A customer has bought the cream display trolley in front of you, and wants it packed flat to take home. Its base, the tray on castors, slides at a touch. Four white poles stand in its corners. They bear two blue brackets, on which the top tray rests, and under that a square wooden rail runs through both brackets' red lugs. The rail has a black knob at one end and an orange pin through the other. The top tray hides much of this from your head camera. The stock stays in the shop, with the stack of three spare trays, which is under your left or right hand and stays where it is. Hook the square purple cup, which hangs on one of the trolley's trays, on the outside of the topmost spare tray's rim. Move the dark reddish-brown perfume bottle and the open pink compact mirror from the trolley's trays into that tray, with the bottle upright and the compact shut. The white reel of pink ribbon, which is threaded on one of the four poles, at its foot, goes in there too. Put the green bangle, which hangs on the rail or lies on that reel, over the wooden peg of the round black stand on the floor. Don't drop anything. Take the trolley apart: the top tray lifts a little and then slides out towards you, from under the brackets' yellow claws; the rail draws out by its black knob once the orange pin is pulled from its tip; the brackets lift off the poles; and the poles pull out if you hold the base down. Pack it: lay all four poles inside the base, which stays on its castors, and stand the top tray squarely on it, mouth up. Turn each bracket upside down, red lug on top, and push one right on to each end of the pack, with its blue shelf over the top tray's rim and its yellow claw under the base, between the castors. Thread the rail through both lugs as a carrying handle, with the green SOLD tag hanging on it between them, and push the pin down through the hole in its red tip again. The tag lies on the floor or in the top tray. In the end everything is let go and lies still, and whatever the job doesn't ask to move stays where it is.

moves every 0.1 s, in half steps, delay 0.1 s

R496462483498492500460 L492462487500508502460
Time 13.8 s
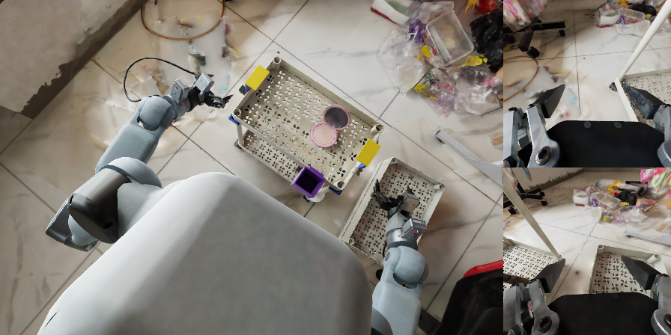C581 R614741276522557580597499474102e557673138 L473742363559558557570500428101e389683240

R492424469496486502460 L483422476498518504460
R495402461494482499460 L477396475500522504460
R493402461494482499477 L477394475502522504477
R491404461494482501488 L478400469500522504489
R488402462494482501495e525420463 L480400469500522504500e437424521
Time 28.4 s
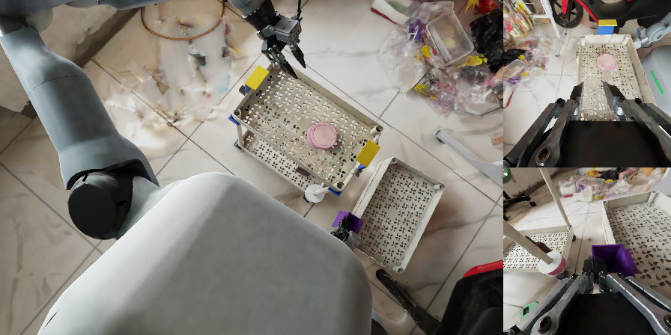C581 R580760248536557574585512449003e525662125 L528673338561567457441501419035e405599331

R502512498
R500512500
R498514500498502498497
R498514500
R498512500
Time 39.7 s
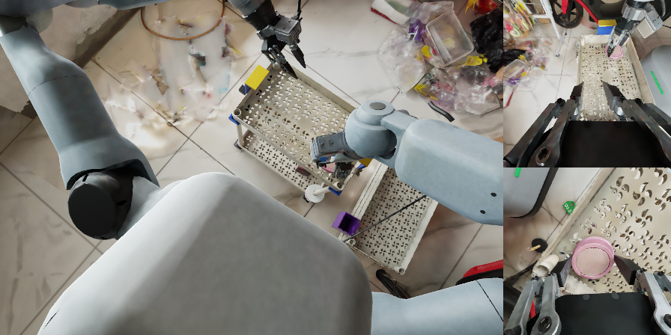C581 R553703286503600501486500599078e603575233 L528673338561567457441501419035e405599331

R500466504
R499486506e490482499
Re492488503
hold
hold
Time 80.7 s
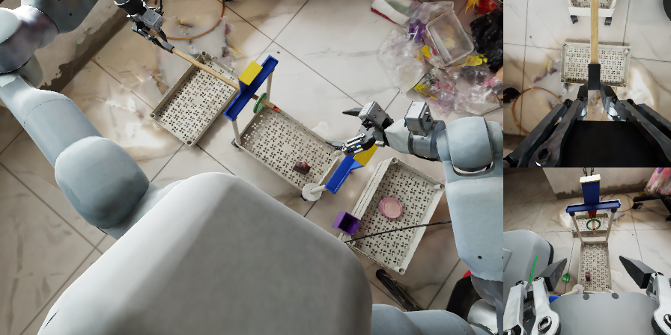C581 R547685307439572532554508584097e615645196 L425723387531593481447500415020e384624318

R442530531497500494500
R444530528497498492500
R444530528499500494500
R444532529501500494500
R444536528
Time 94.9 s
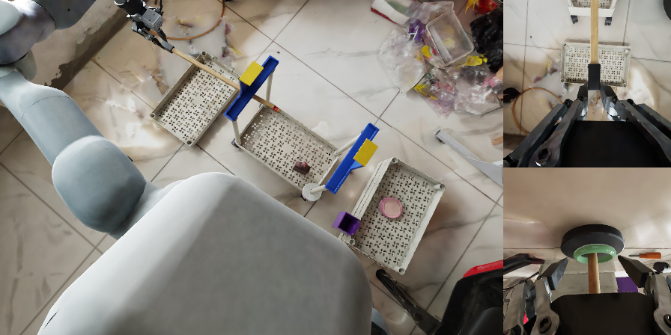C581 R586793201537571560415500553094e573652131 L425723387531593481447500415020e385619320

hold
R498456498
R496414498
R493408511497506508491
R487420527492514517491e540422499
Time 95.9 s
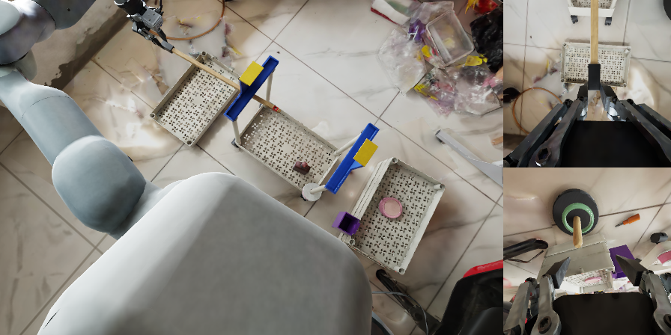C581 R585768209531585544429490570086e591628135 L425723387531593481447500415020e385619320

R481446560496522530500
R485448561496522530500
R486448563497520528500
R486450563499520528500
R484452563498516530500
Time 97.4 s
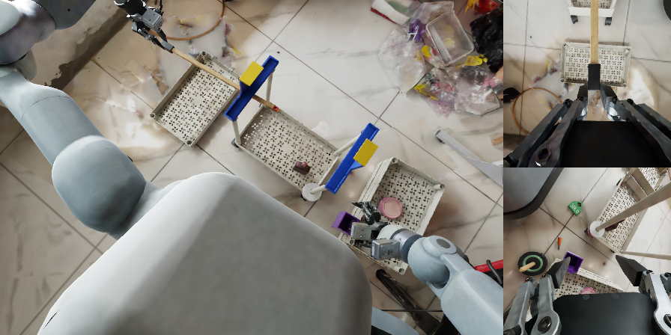C581 R574732249471590532505468595086e612596167 L425723387531593481447500415020e385619320

R512448554500520530500
R512446554502518531500
R516448552502518531500
R514448548500518532500
R515450544498518532500
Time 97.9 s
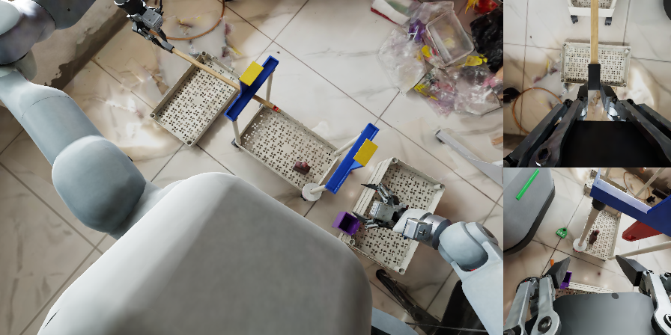C581 R574718262452578539530473592086e612598166 L425723387531593481447500415020e385619320

R515450544498518532500
R513450544500516532500
R513450542500514532500
R514450538498514532500
R514450538498514534500
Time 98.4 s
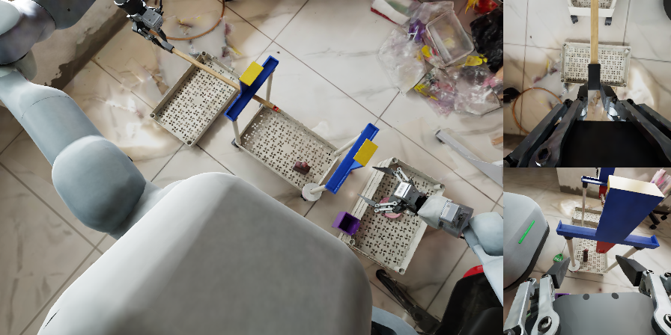C581 R575703274436560547550486586086e614598171 L425723387531593481447500415020e385619320

R512450538500512534500
R512452536500512534500e510518519
R510476521500508520500e505518507
R507498505
R502504498
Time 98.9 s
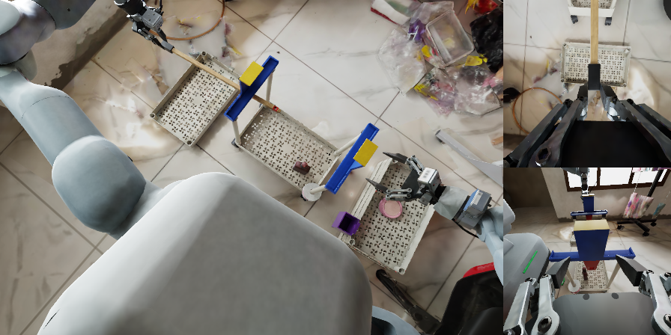C581 R577692282427543554559499581086e616600176 L425723387531593481447500415020e385619320

hold
hold
R489510507
R478516513
R479512510
R481510508500498502500
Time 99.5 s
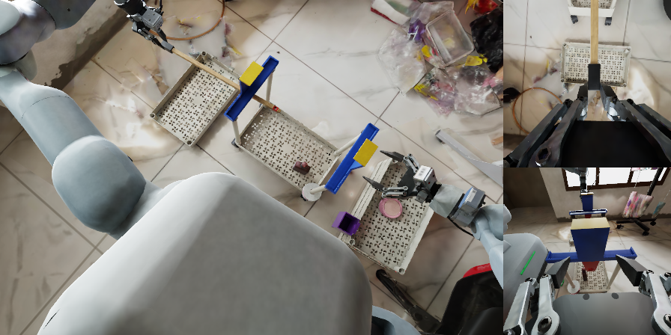C581 R575694284428543554560500580086e617600178 L425723387531593481447500415020e385619320

R483512510e505518507
R483512510502500502500e504522502
R489508509
R487506507
R487506507
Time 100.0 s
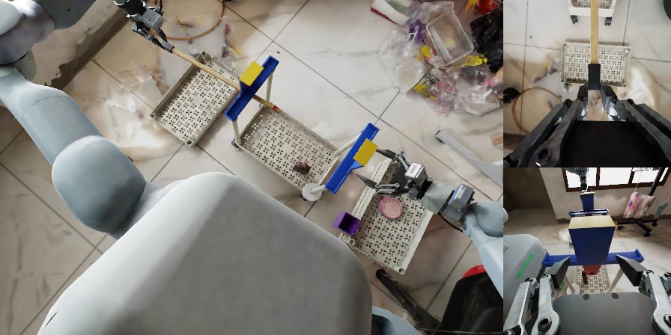C581 R572696286427542554560500580086e617603180 L425723387531593481447500415020e385619320

R485506506
R489506505e502514498
R492504503500500500460e501516492
R494502501500500502460
R496502502500500500460
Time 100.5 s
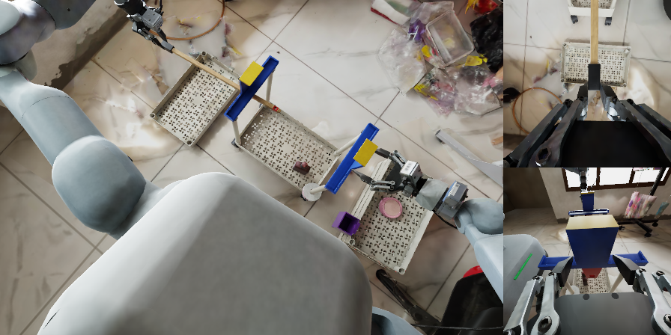C581 R570697287427541554560500580070e618604181 L425723387531593481447500415020e385619320

R498502500500500500465
R498502500500500500465
R498502500500500500465
L472498513507500509500
L444496528512500518500
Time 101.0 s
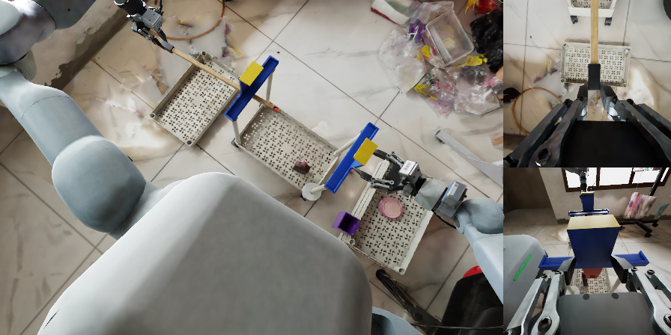C581 R570697288427541555560500580064e618604181 L424723387529594482447500415020e384619319

L435494534514498520500
L435494534514498520500
L433494534514498520500
L436494533512496520500
Re499512490 L442494529508498513490
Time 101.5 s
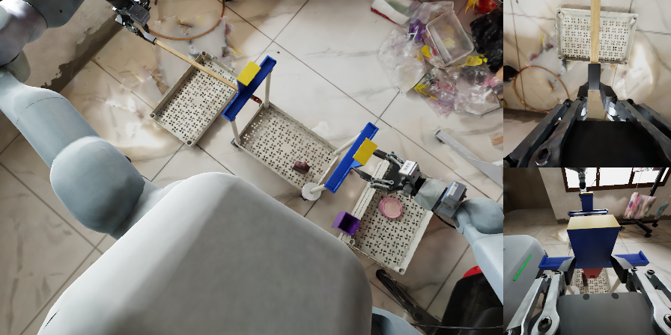C581 R569697288427541555560500580064e618605181 L407722395512599493448500415020e383618318

Re499514488 L444496529505498507490
L440498529503498504490
L440500529
L438512517
L437522506498498502490
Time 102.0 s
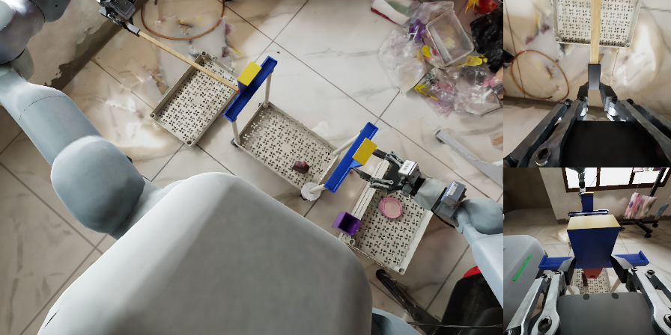C581 R569697288427541555560499580064e618606180 L394722402508600497448501415020e384618319

L441536487496500503490
L447546473495502505490
R500478498 L459552459493504505490
R500454498 L466554452493504505490
R500436498 L476552445493504505490
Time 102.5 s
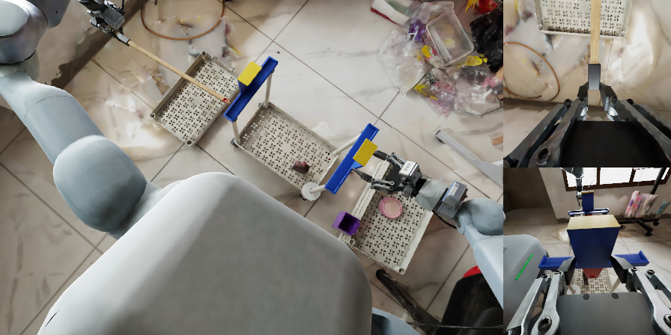C581 R570696287427542554560500580064e617606177 L382731398505600493447497415020e385621320

R499434494502500500490 L487552440493506505490
R500464468498504502490 L497552439494506503490
R500490448496508502490 L501552438494504503490
R500506436494510501490e448568393 L501550438494504503490
R499502439496510502490 L506550436494504501490
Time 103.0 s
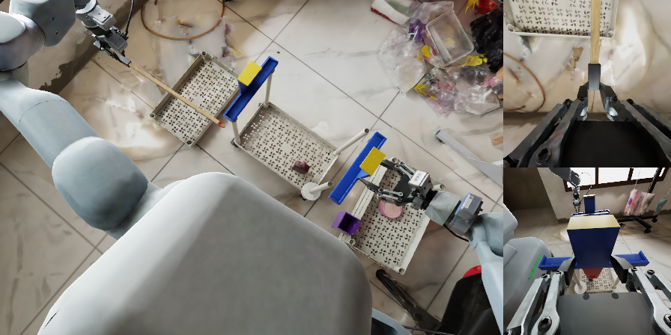C581 R571690277429545555563504578064e610612159 L380743384501599489444491418020e381621316

R501502442496510502490 L506548436494502501490
R499506441494510503490 L506548436494502501490
R501508442494510503490e424568426 L508548436
R501512440494510501490e422560432 L508548434496500502490
R503510446494512501490 L506548434
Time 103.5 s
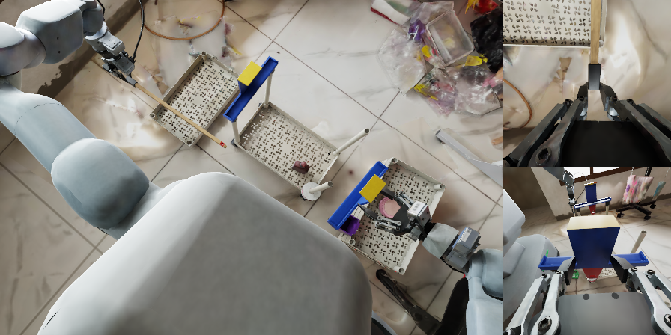C581 R572695260434549557569510571064e593628137 L382755370500599486443488419020e378621313

R503512444492510501490 L508548436496500500490
R503518440490510503490 L506548434
R505520440490512503490 L506548436498498498490e488508484
R505524442490512503490 L506548436500498498490e488506484
R505526442488512503490 L503548438502496498490
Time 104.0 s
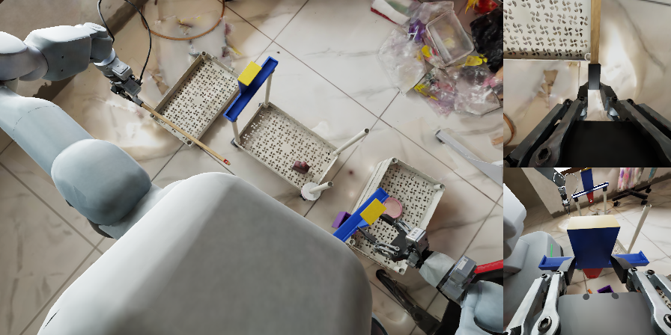C581 R573701244439554558576518563064e577633126 L384767356501599485444488418020e376622311

R505528442488512503490e461474475 L506548436502498496490
R507532444486514502490e468468478 L502548434504498497490
R507536444484514502490 L500550434506496499490
R508538447484514502490 L500550434506496499490
R508540451483514504490 L502552436508498497490
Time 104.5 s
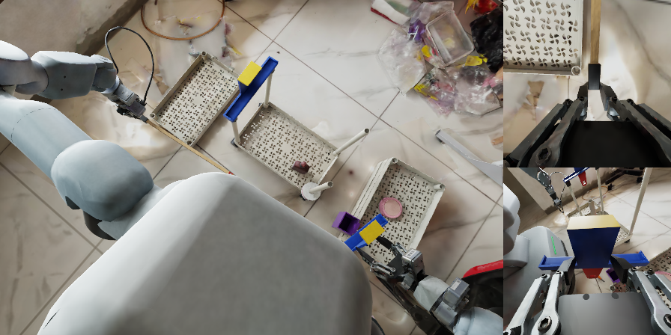C581 R575710229445562557582527550064e568629120 L385779343504600491447495416020e375624309

R510544451481514504490 L501554440510498497490
R508548453479516504490e495474495 L500562452
R506550454479516504490e498476496 L498570468
R502550454479516506490 L495554489
R505552456477516505490 L488534497
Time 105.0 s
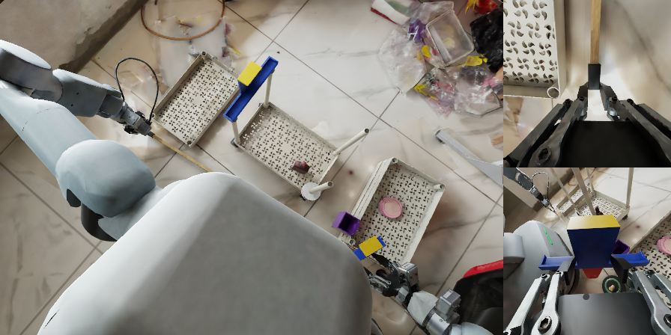C581 R577723217451570552587536533064e565624118 L387793333506600497447501415020e379630312

R505552456477516505490 L490516499502498502524e500516496
R503552458477514503490 L494510497500500500524e497510494
R503552458477516503490 L498504498500500500519
R503550456479516504490 L496502500500500500506
R502550454479516504490
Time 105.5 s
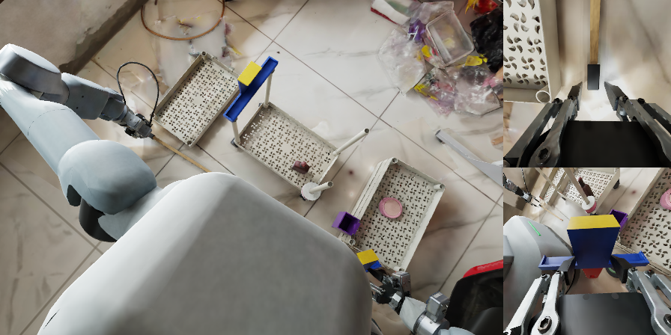C581 R579736205456579543589543512064e565623118 L385797333506600497448500415041e380634312

R502550454477516503490
R502546454477516503490
R502544454479516504490
R504542452480516502490
R504542452478516501490e521488509
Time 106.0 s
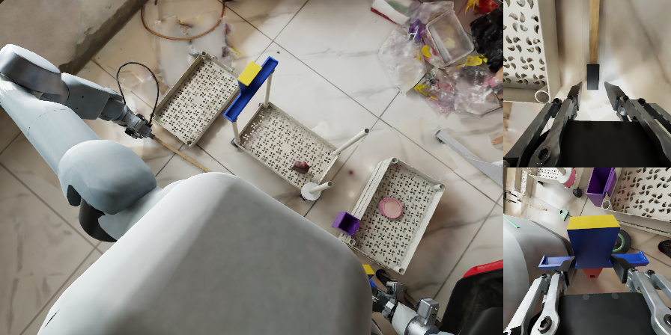C581 R580749191460586531589545489064e566623118 L385797332506600497448500415042e380634312

R504540452478516501490e529486512
R501542444477514503490
R501542442476516501490
R505540446476516501490
R504536452478516501490e538490517
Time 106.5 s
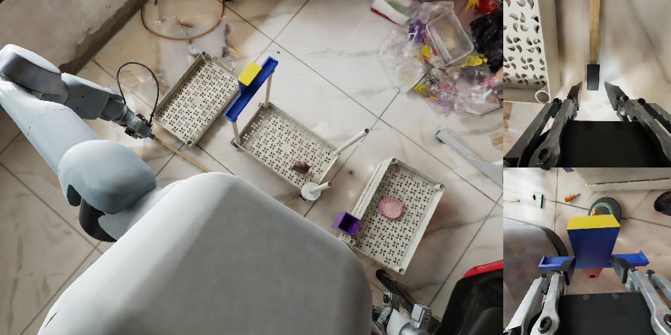C581 R582760176463591517585541467064e570622120 L385797333506600497448500415042e380634312

R506540448476518499490e546488522
R505540440470516498490
R501540438466518500490
R510540453468516498490e592486559
R512540451466514498490
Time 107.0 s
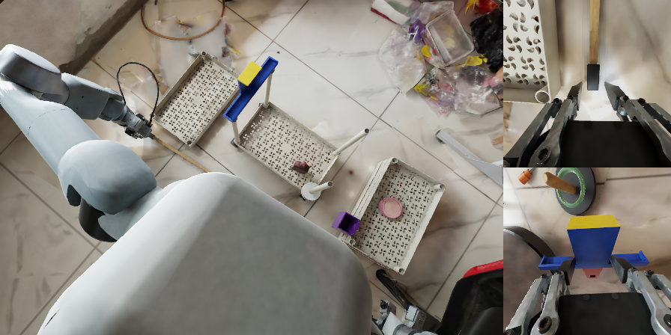C581 R584770163466594499578528445064e581622127 L385797333506600497448500415042e380634312

R506538450464516498490
R511536463464516498490e581516580
R516534482464512496490e575528584
R524532489465510494490
R514536498476508495490
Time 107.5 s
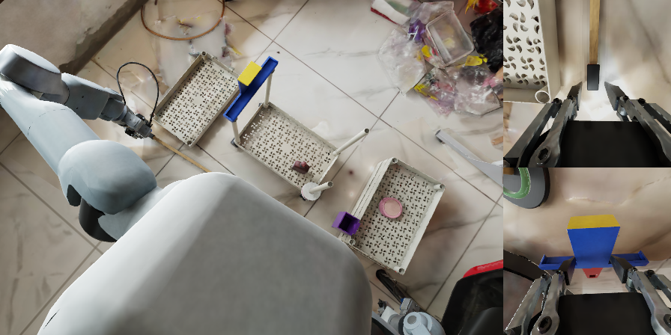C581 R585779153466591476571507430064e600624143 L385797333506600497448500415042e380634312

R516538500484504496490e525542543
R522538501490502497490e516540532
R516534504
R509524505
R504512502
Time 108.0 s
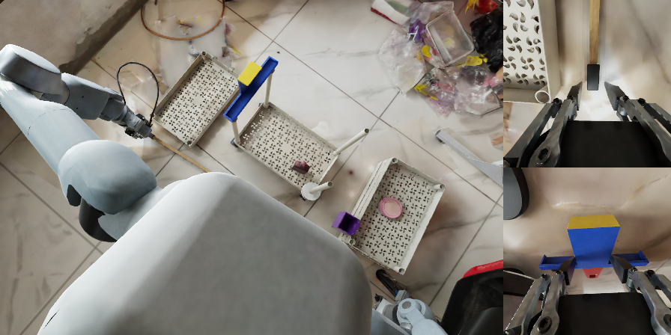C581 R587787153467589469569500428064e604632151 L385797333506600497448500415042e380634312

R502510504
R502514504
R502516504
R502510504
R503506504500500498523
